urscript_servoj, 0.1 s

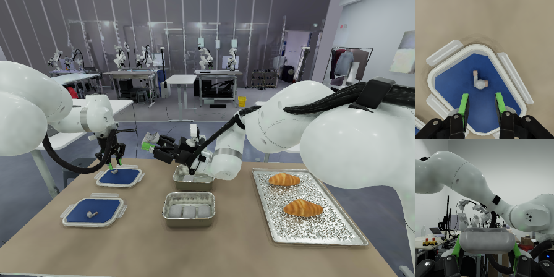R joints 41 26 -8 -111 129 85 -139, 462 165 296, -12 89 44, 99 13 0, 60. L joints -21 26 25 -99 -13 122 -45, 657 412 65, 0 0 -100, 82 -57 0, 36. Camera -83 -43 575, 90 0 -44, 1 -100 1
servoj([0.7185, 0.4548, -0.1402, -1.9420, 2.2502, 1.4897, -2.4287]) # right
rq_move(71) # right
servoj([-0.3642, 0.4511, 0.4313, -1.7237, -0.2201, 2.1252, -0.7906]) # left
rq_move(145) # left

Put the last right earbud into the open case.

rq_move(196) # right
servoj([-0.3636, 0.4584, 0.4287, -1.7357, -0.2245, 2.1456, -0.7862]) # left
